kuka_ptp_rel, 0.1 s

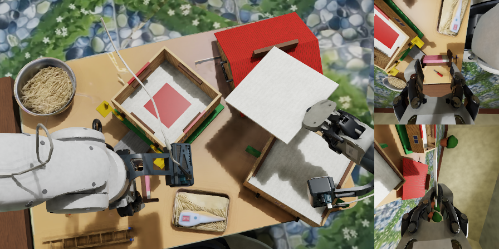R joints -54 11 5 -130 -120 21 3, 345 -229 196, 73 61 -30, 23 20 95, 5. L joints -19 -63 46 -122 9 -3 -34, 275 79 127, 1 -23 -97, -100 4 -2, 67. Camera 164 8 949, 25 -4 -97, -14 -99 0

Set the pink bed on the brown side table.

R: GRIP(0.0)
L: PTP_REL {A1 4.90, A2 0.19, A3 0.23, A4 0.63, A5 1.07, A6 4.91, A7 0.60}
L: GRIP(47.5)
